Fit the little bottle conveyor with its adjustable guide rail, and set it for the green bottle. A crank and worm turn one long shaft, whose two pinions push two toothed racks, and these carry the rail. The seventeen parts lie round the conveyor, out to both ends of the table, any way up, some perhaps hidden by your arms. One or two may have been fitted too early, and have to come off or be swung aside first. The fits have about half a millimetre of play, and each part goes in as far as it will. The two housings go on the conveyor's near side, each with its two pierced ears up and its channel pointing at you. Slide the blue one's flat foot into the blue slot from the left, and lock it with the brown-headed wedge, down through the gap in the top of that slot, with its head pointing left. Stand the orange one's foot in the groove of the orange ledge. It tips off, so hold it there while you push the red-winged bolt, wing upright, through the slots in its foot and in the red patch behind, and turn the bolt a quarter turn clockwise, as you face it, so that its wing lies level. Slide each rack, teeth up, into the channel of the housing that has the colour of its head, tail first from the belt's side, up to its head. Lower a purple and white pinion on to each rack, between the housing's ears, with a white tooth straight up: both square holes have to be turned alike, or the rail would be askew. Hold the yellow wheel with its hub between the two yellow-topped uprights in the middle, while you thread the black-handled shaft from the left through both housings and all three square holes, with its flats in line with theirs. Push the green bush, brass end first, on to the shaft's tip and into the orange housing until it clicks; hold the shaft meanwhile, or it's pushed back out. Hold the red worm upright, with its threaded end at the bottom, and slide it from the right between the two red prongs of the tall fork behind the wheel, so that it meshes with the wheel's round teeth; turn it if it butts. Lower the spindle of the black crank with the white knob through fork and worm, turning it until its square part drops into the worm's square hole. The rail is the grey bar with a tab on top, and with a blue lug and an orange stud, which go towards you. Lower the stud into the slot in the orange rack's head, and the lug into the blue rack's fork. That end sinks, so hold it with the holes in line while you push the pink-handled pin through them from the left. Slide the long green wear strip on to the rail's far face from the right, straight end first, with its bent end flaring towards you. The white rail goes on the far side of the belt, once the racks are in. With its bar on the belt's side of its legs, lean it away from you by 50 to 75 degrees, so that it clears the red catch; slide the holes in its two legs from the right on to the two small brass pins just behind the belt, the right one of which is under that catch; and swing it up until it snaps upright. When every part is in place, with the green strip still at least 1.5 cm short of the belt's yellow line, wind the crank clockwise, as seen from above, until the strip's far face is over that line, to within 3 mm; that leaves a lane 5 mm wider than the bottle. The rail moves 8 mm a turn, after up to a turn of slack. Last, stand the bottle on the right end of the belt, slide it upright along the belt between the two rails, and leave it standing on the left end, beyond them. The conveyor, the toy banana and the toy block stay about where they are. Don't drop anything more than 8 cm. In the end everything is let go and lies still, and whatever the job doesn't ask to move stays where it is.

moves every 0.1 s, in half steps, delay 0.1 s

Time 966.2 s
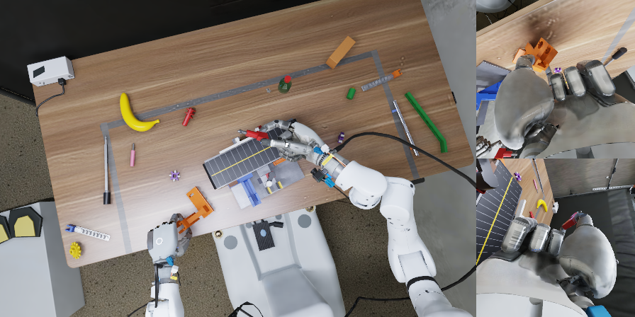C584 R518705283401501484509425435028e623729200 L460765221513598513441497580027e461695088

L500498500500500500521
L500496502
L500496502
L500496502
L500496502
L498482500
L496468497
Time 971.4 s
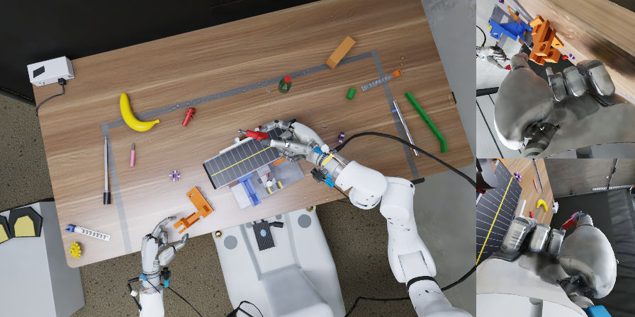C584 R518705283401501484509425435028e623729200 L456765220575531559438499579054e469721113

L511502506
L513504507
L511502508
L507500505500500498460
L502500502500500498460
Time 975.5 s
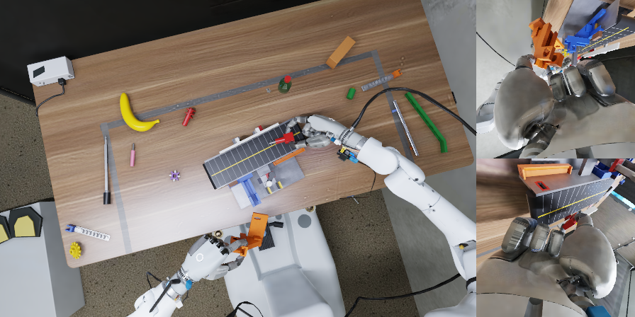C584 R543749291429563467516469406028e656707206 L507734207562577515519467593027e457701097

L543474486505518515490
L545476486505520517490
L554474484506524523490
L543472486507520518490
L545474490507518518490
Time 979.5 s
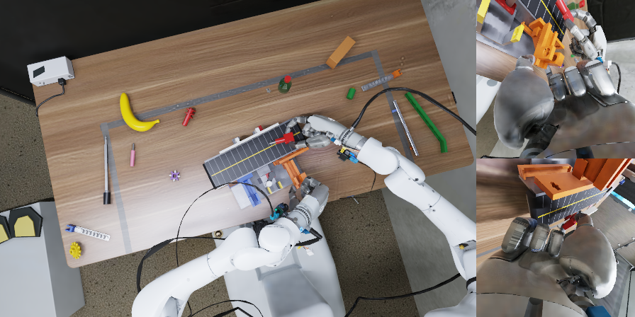C584 R543749291429563467516469406028e656707206 L550749254470568567590496544027e453709175

L496520499
L496514499
L498508500
L498504500
L498504500
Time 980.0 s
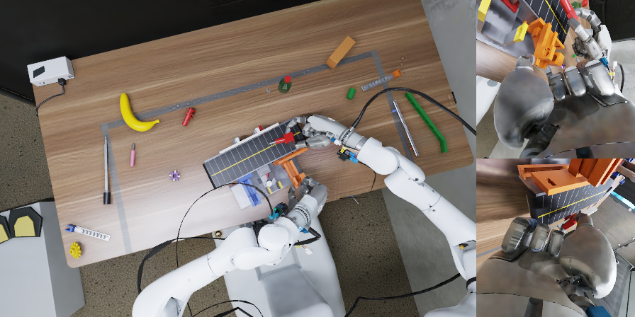C584 R543749291429563467516469406028e656707206 L549752254470568567590496544027e454709174

L498504500
L498504500
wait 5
L497502506
L496506509
L495508513
L496504511
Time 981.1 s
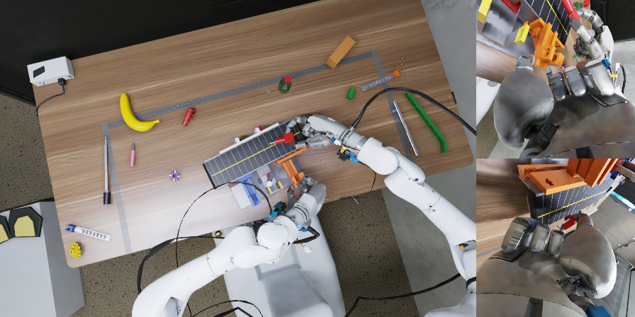C584 R543749291429563467516469406028e656707206 L549753255470568566590497544027e454709174

L499504508
L501508504
L499506504
hold
hold
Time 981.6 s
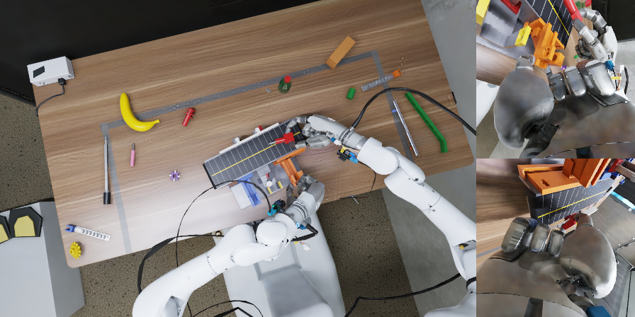C584 R543749291429563467516469406028e656707206 L548755256470568566590497544027e454709174

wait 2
L499502504502500502490
L499506504
L498510502
L498510502
L498512502
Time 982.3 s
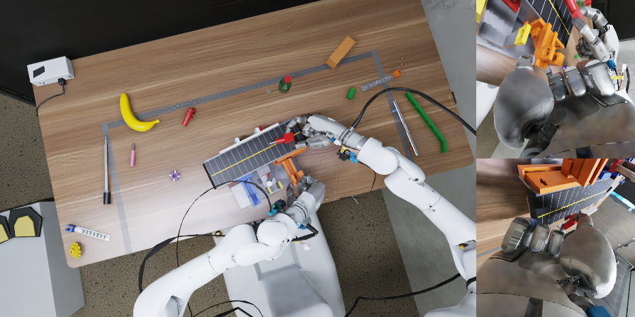C584 R543749291429563467516469406028e656707206 L549756257470568567590497544027e454710174

L498512502
L498508502
L497506504
L495504503
L495504503
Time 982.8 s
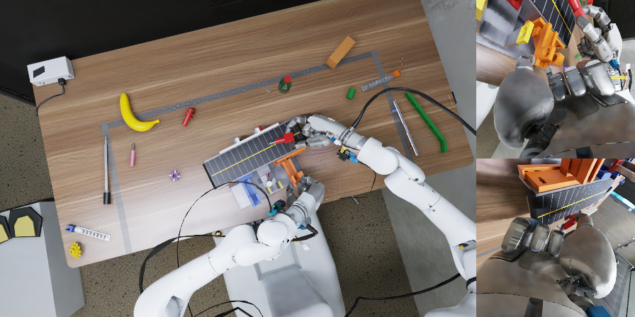C584 R543749291429563467516469406028e656707206 L549757256470568567590497543027e454710174

L495504503
L497504504
L497504504
L495502505
L495502505
L495502503
L495502503
L497502506
L497502506
L495502505498500500490
L495502505496500499490
L495502505
L495502505
L495502505
L495502505
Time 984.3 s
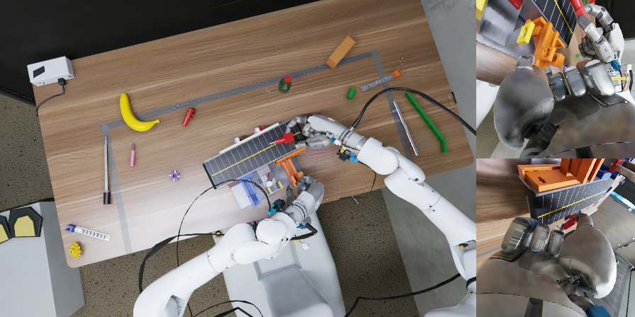C584 R543749291429563467516469406028e656707206 L549757256471569566590497543027e454710174

L495502505
L495502505
L495502505
L495502505
L495502505
L495502505
L495502505
L495502505
L495502505
L497500504
L498500500
L498500502498500500490
L495500503494500497490
L495500503
L496502501
L496502501
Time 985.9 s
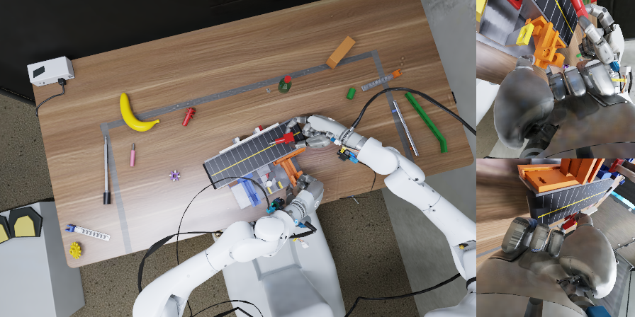C584 R543749291429563467516469406028e656707206 L549757256472571564590497543027e454709175

L495500503
L495500503
L495502503
L495502503
L495502503
L495502503
L495502503
L495500503
L495500503
L495502503
L495502503
L495500503
L495500503
L495500503
R507500493493512507490 L495500503
R513500484483522513490 L495500503
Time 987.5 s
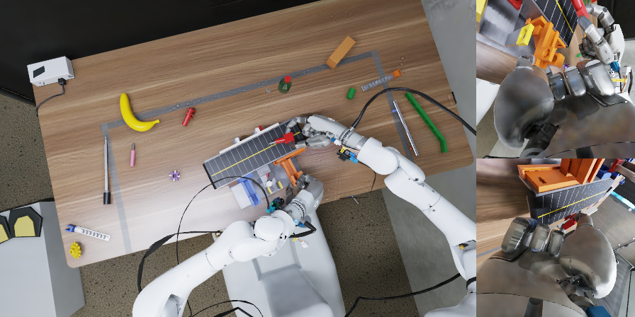C584 R543749291428562468515469406028e657707205 L549757256472571564590497543027e454709175

R517504475477526516490 L497500504
R515504472477526516490 L497502504
R515504472477526516490 L497502504
R517504473476526518490 L497500504
R517504475476528518490 L497500504
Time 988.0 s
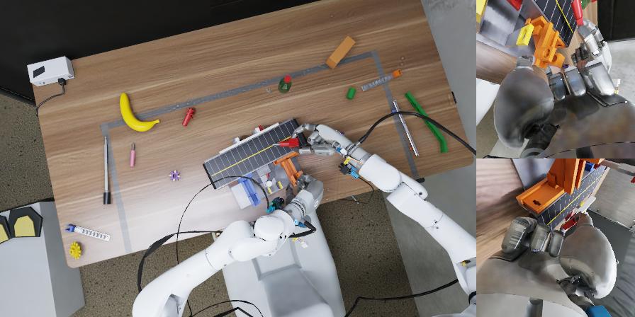C584 R546749286415546475500452412028e659710194 L549757256472572564590497543027e454709175

R517504475477528516490 L497500504
R517504475477526516490 L497502504
R519504477477526516490 L497502504
R519504477477528516490 L497500504
R517504477477528516490
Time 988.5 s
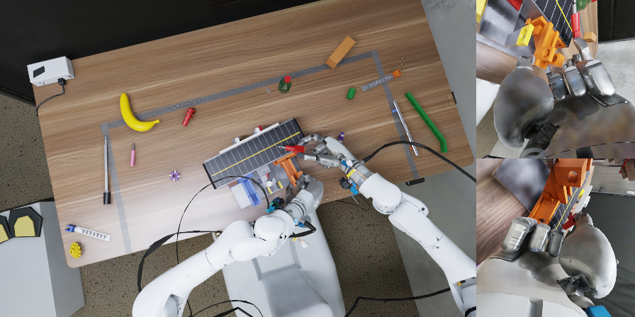C584 R551749280405530489488435425028e658714180 L549757256472572564590497543027e454709175

R517506477476528518490
R517508477478528518490
R517510477479528516490
R517510477477526516490
R517510477476526518490
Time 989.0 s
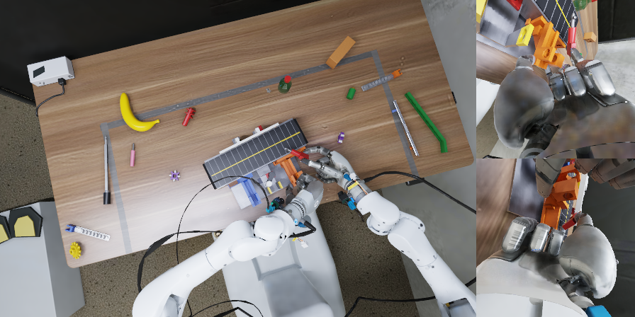C584 R554751275402515508482419443028e652720165 L549757256472572564590497543027e454709175

R518510479477528516490
R519514477477528516490
R517514477478528518490
R519518477476528518490
R517518477477528516490
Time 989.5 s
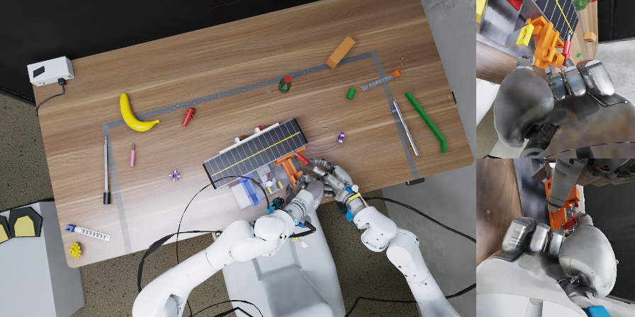C584 R559755270405505530484408465028e644723151 L549757256472572564590497543027e454709175

R518518479477528516490
R516518479476528518490
R515518476476526518490
R515518476479526516490
R514520480479526516490
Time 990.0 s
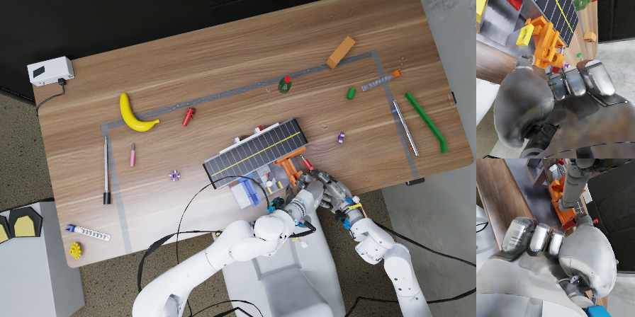C584 R563759265414501551492401487028e633723139 L549757256472572564590497543027e454709175

R509522483479526516490
R504512491486516510490
R496510501495506505490
R494508511
R493512513498502502490
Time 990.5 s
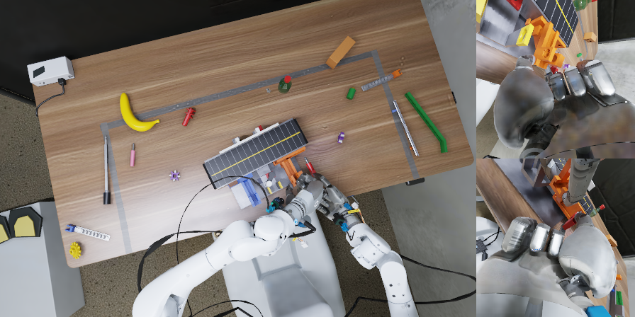C584 R564763262421500562499400499028e625723134 L549757256472572564590497543027e454709175

R495510513
R494510511498502502490
R494510511e477508506
R494508509e475506501
R499502508
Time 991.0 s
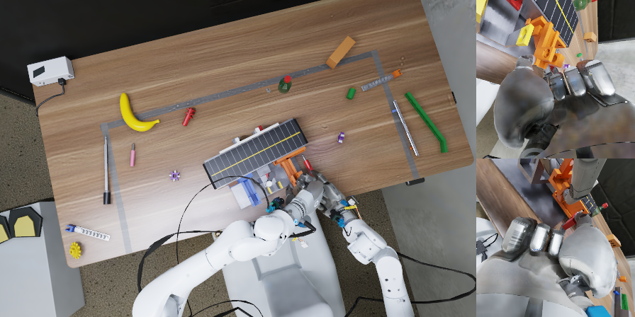C584 R563766265422501563500400501028e622725136 L549757256472572564590497543027e454709175

hold
hold
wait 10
R497502504500504500490
R494504509500506498490
R491502506
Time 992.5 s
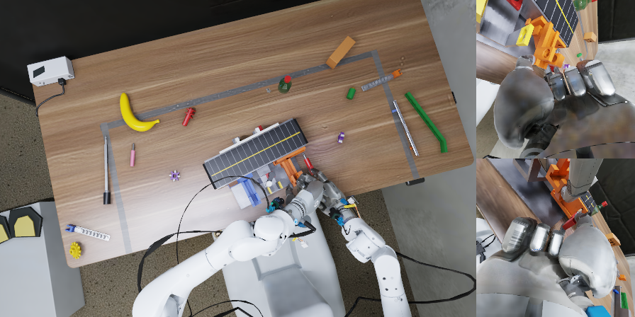C584 R563766266424501565499400501028e620725137 L549757256472572564590497543027e454709175

R493500503
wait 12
R498498502
R495498505500500502490
R495498507
R497500507
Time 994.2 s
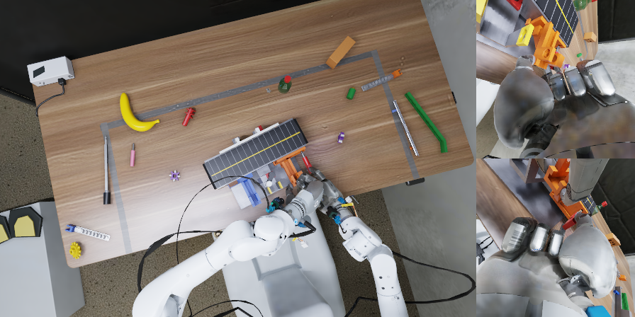C584 R562766267424500565500400501028e618726138 L549757256472572564590497543027e454709175

R497500507
R497500507e479504504
R499500506e480502500
hold
hold
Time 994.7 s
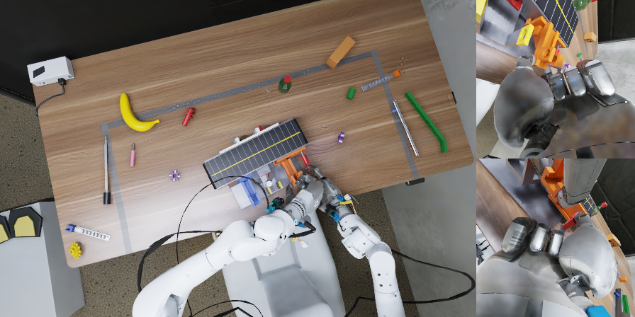C584 R561766269424500565500400501028e615727139 L549757256472572564590497543027e454709175

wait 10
R499500504
R497502507
R496502509
R496502509502500500490
R497502506
R499502504
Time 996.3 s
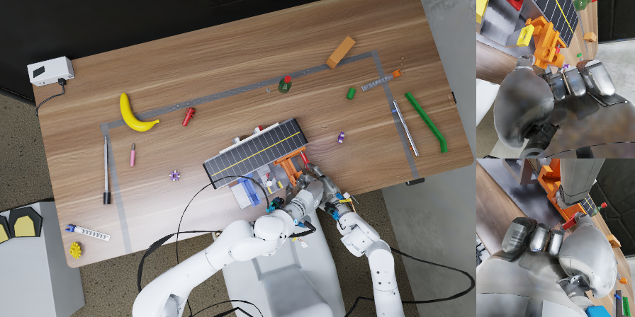C584 R560766271424499565501400500028e615727140 L549757256472572564590497543027e454709175

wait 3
R497500504
R497500507
R496500509
R494500511
R497500507
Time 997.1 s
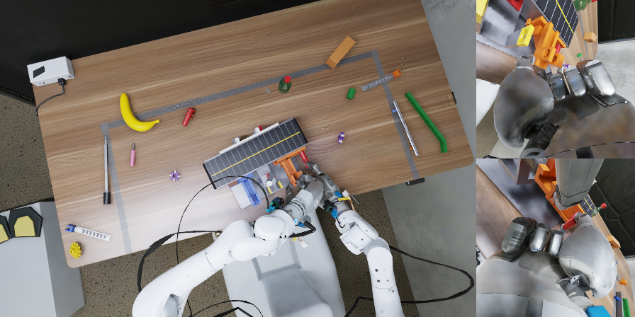C584 R559766272424499565501400500028e614728141 L549757256472572564590497543027e454709175

hold
hold
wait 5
R500500502496502509490
R500500502490502519490
R502500502488500522490
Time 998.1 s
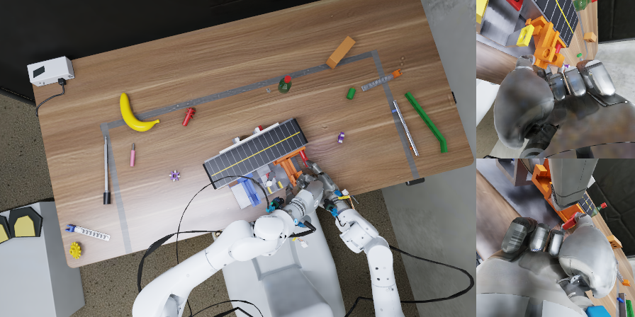C584 R559766272424497565507400503028e614729143 L549757256472571564590497543027e454709175

R502500502490500522490
R502498502490500522490
R500496502490500522490
R502498502490500520490
R502500502490500520490e518504514
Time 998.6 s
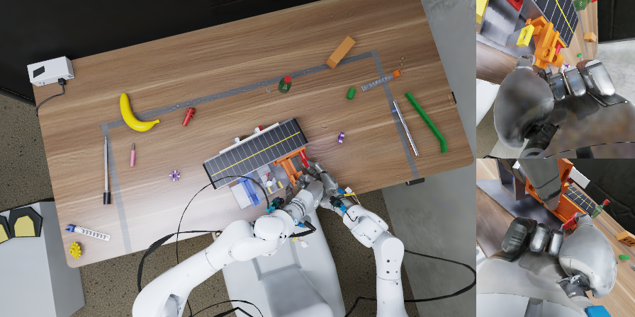C584 R559766273425489566524404512028e613730145 L549757256472571564590497543027e454709175

R500502502488500520490e526504515
R500504502488500520490
R500502502490500520490
R500500502490500520490
R500500502487500524490e529502518
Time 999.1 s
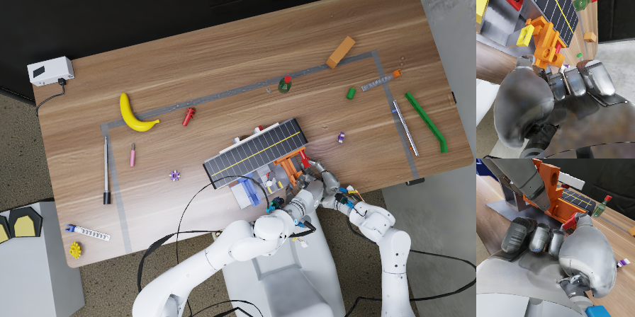C584 R559766273429481568544413522028e617731149 L549757256472571564590497543027e454709175

R500500502484500530490e541500520
R502502500484500530490
R502502498486500530490
R502500500486500530490e541496520
R502500500484498530490e550494524
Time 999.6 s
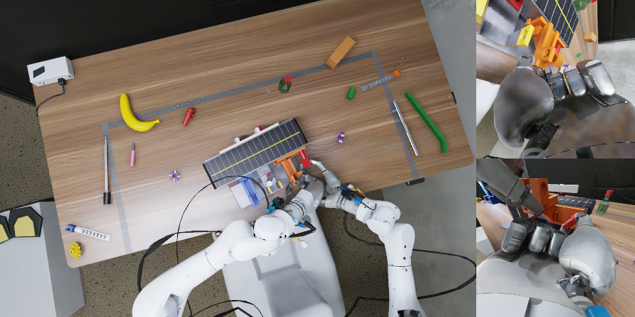C584 R559766273435473571564429531028e623731152 L549757256472571564590497543027e454709175

R502502498491498515490
hold
hold
hold
R500500498500500500524
R500500498500500500524
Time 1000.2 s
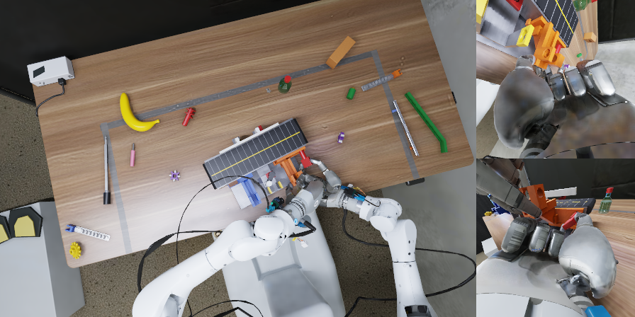C584 R559766273437470572570437535028e628730155 L549757257472571564590497543027e454709175

R500500500500500500521
hold
R498496502
R498496502
R498496502
R502498490
R505498483
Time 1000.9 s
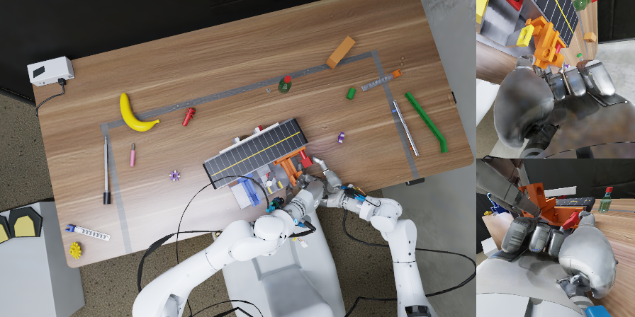C584 R560766272437470572570437535047e629730155 L549757257472571564590497543027e454709175

R507500485e531488490
R505498487e538486493
R503500482
R502500478
R503500482
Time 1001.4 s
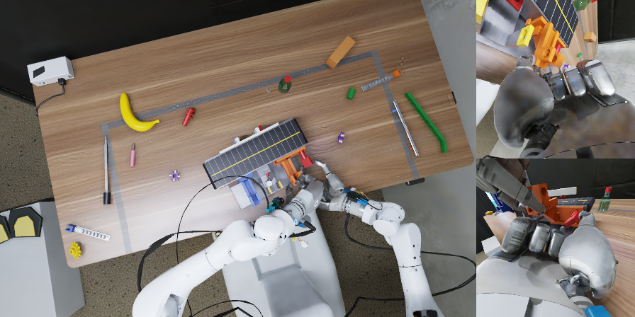C584 R562766269437470572570437535047e634728152 L549757257472571564590497543027e454709175

R505498485e524488490
R504498491e527488497
R500502492
R495500493
R497498495
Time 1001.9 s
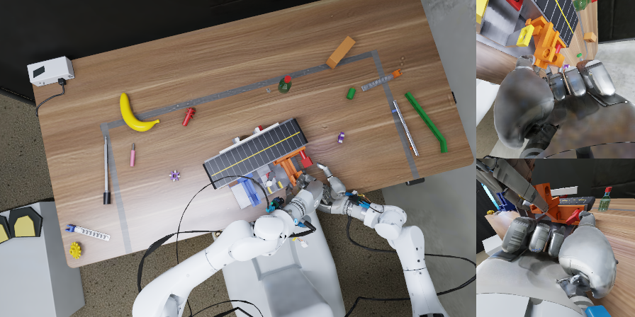C584 R563766267437470572570437535047e637726151 L549757257472571564590497543027e454709175

R496498497
R496500497
R496500497
R496500497
R496498497
R496498497
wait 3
L498502502502498502524
L498502502502498502524
L498500502500500500519
L508500491
L505500493
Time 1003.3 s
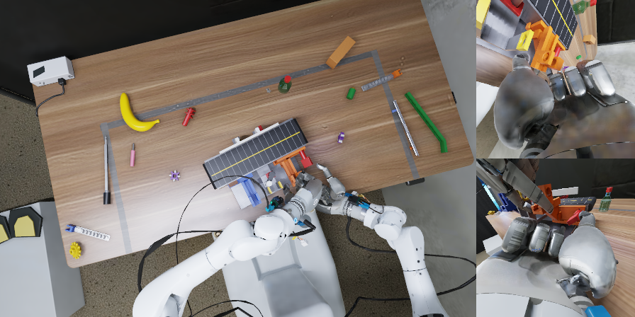C584 R563765267437470572570437535047e637726151 L548757258470571564590497544045e454709175

L505500493
L505500493
L509492485
L512484478
L518474469
L519468463
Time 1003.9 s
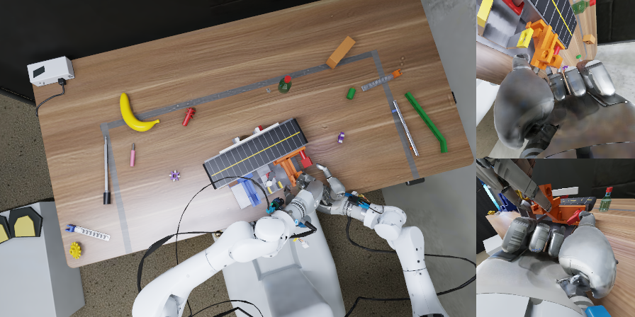C584 R562765267437470572570437535047e637726151 L548754255470571564590498544045e454709175

L517480473
L513492486
L508500491
L508500491
L508500491
L508500491
L508500491
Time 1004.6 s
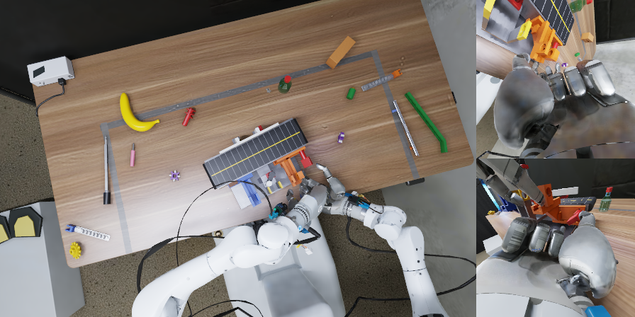C584 R562765267437470572570437535047e637726151 L550752253471571564590498544045e453709175

L505500493
L503500496
hold
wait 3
R504500499504498491500 L489474496499496496500
R507498497509494483500 L472448495498492489500
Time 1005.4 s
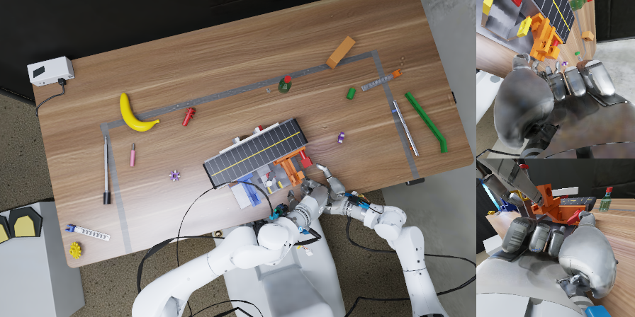C584 R562765267437471572569436535047e638726151 L550751252472572564590497544045e453708174

R511494498514492480500 L461434501500488488500
R510496500509496485500 L469464500499492496500
R508496500509496485495e526488503 L470464496499492496500
R511498498512494482495e532484504 L466446498498490489500
R509496494512492478500 L459434500498488487500
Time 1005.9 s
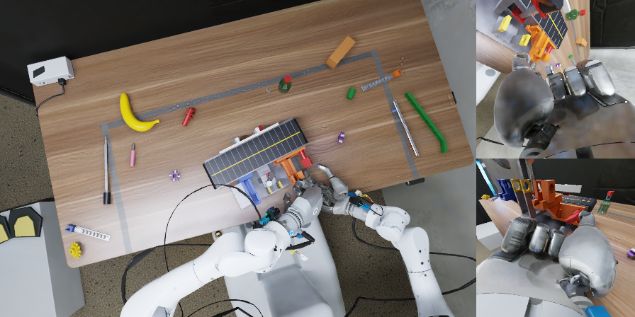C584 R565765266429475566556423531045e641724151 L543736251474576560585488551045e446703170

R505498495507496485500 L470464498499494496500
R507496497509496487500 L468466498499492494500
R511498498512494482500 L460452496498488489500
R511494498514492478500 L449442498496486487500
R506494499509496485500e525486507 L466470496497492493500
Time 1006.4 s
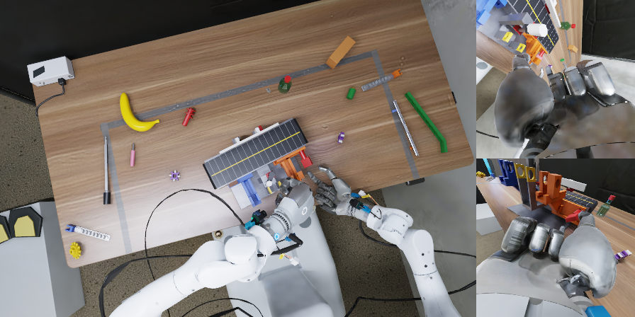C584 R566764265422481560542413526045e645722151 L535723250478580556579481558045e439696164

R508496500509496485495e527486507 L458474498498488491500
R507498495512492480495 L451464493495486483500
R507498495512492478500 L438462494495482483500
R507496497513492476500 L430478491493480484500
R506496499515490474500 L427482488493480482500
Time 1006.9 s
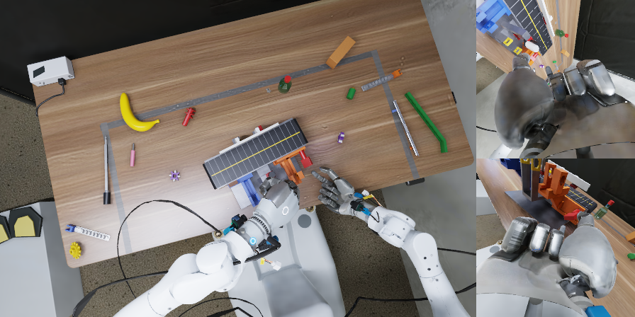C584 R568763265418488555528406520039e650719151 L526713250483583553570472566045e433686153

R504494499512492480500 L435496488492484486500e490458423
R504496499512492478500 L432512483490482486500e499460420
R506496499515492474500e526482513 L435516479486480475500
R504496501512494480500e526484513 L447532478485484483500
R501498496512492478500 L442538475482482478500e526568438
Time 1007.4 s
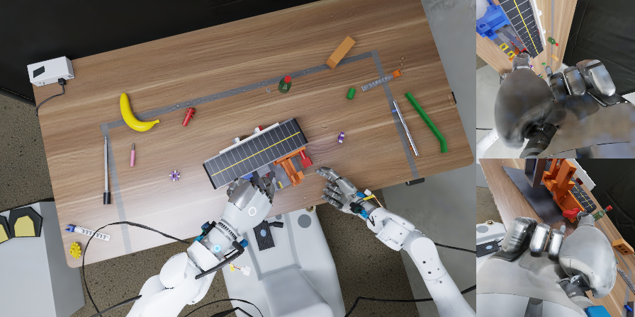C584 R570762266413500549506401509039e654717153 L509705250489586550553463576045e431677134

R502500498515490472500 L435528477485480473500e539600436
R502498500512492482500 L451516489490484476500
R500496502512492482500 L451512491492482476500
R501496504515490472500 L437508490493480474500
R497496504512492480500 L448510494494482478500
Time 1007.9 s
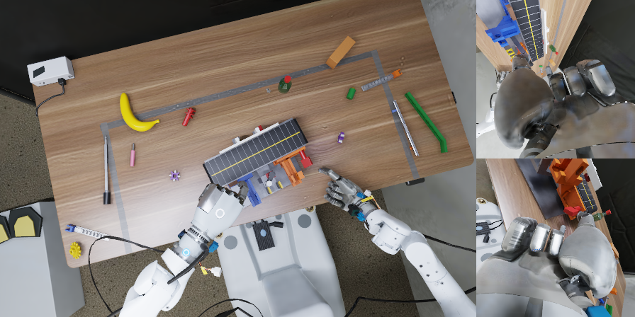C584 R571762266411511544487401499039e656715156 L497707247499590543537461584045e437689123

R495496505514492482500 L447512492494482478500
R499498508517490475500 L437506490493480474500
R497496506512492480500e510496522 L446508494494484480500
R495494505512492480500 L447512492494484480500
R499496508515492472500 L436506492494480477500
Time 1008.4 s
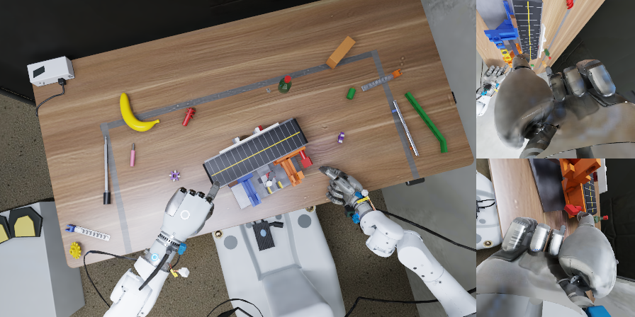C584 R571762267412525540467407485039e658715160 L483708245511591539515460590045e443696114

R497496506512492480500 L444508495495482483500
R493496505512492482500 L447510492494484480500
R496498509515490474500e488512510 L435508490493480474500
R495498507512492482500e482518501 L442510493495484483500
R479502514508496489500 L444512493495484483500
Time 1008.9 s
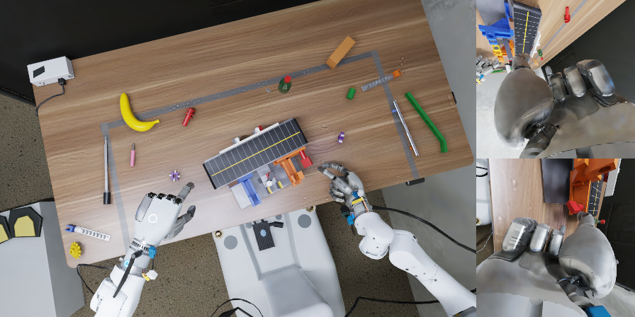C584 R571762268415537538452416473039e657716164 L470708244520590537496463593045e447699110

R466512520508496489500 L436508492494480477500
R468510516505496493500 L444510495496482481500
R484504509e462528487 L446514494494484480500
R499500506e461526470 L436514492494482477500
R504500503 L444514493495484483500e515514495
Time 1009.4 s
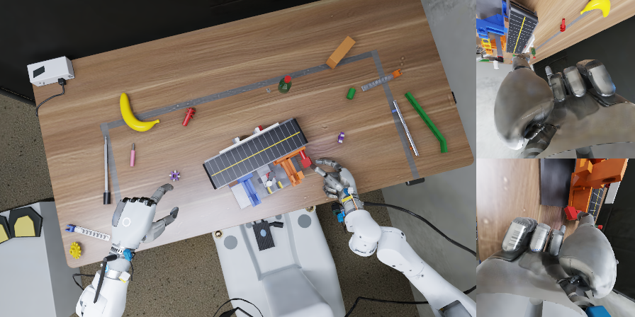C584 R566764271416541537448421468039e651721165 L457710242531587538477468592045e450701107

R504498503 L449518492495484483500
Re473514481 L446512494496484481500
Re466518475 L442514495496482481500
L466510498498490489500
R504498503 L474510497498492491500
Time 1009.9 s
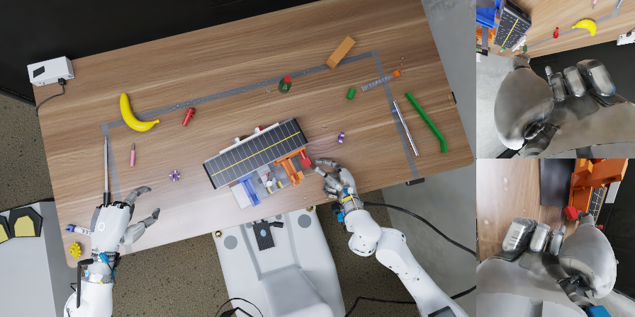C584 R566764271416540537448421469039e644725160 L445713241539584539461477589045e452703106

R504500503e471512482 L474508497498492491500
Re464514477 L472508497498492491500
L476506497500494492500
L480506498499494494500
Re474508485 L482506499499494496500
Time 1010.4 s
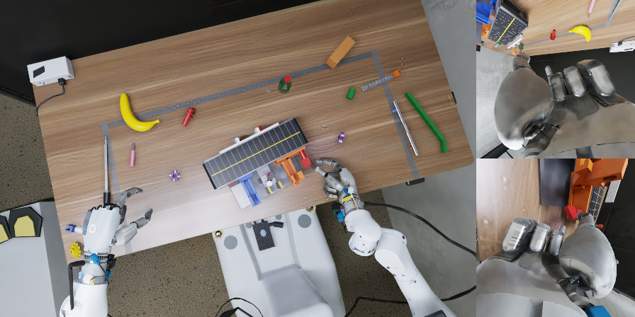C584 R566764271416540537448421469039e639726157 L439715240543581540455481587045e453704106

Re467510481 L484504499499494494500
L482504499499496494500
L484506499499496496500
L490502500
Re485504493 L498500500
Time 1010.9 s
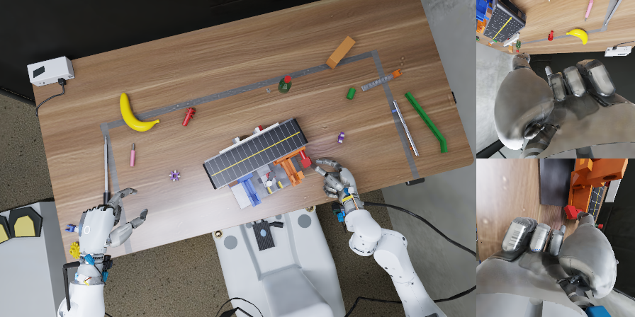C584 R566764271416540537448421469039e635728154 L436716240544580541451484586045e454704106

Re485504493
hold
hold
hold
R489504506
R480510508502500498500
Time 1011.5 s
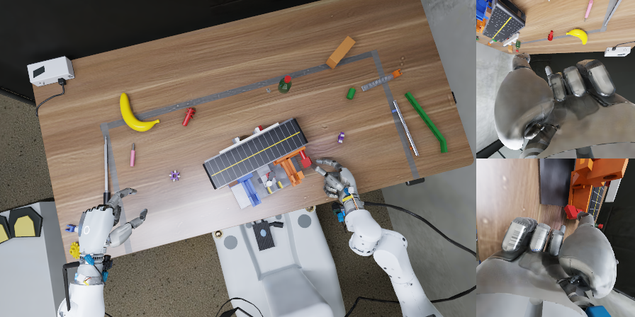C584 R566764271417540538448421469039e633728153 L436716240544580541451484585045e454705106

R476512510
R478510506e464512497
R487506506e461510493
R485506503
R487508506
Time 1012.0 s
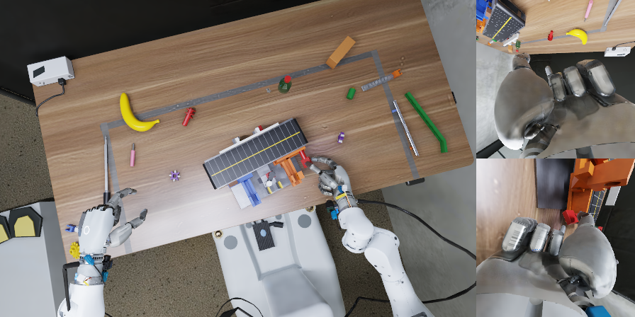C584 R562765273417541538447422468039e627730154 L436716240544580541451484585045e454705106

R482508507
R484506507e473506501
R491504504500502500462e476504497
R492502499500502500462
R496502499500500500492
